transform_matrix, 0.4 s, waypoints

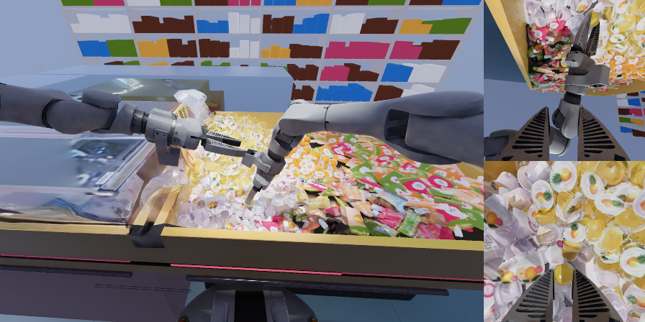R 460 -10 54, 15 30 -94, 89 -45 0, 34. L 369 36 338, 18 -91 -36, 98 21 -5, 55. Base. Camera -119 26 610, 84 0 -55, 0 -100 0
right matrix: 0.426 0.893 0.147 0.460 0.841 -0.450 0.300 -0.010 0.334 -0.005 -0.942 0.054; gripper: 0.034
left matrix: -0.121 0.976 0.180 0.369 0.344 0.212 -0.915 0.036 -0.931 -0.049 -0.361 0.338; gripper: 0.055
base: 0.000 0.000 0.000

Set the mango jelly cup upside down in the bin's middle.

right matrix: 0.424 0.893 0.149 0.462 0.841 -0.450 0.301 -0.011 0.335 -0.003 -0.942 0.042; gripper: 0.032
left matrix: -0.121 0.976 0.181 0.370 0.344 0.212 -0.915 0.036 -0.931 -0.049 -0.361 0.338; gripper: 0.056
